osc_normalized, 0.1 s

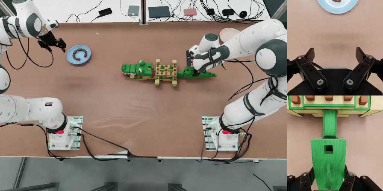R 392 -376 72, 1 2 -100, 100 -7 1, 59. L 431 553 266, 0 1 -100, -2 -100 -1, 88. Camera -268 -27 1087, 42 2 -91, 0 -100 -2

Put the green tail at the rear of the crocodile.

[0.000, -0.001, -0.011, 0.000, 0.000, 0.000, 0.58, 0.000, 0.000, 0.000, 0.000, 0.000, 0.000, -1.00]
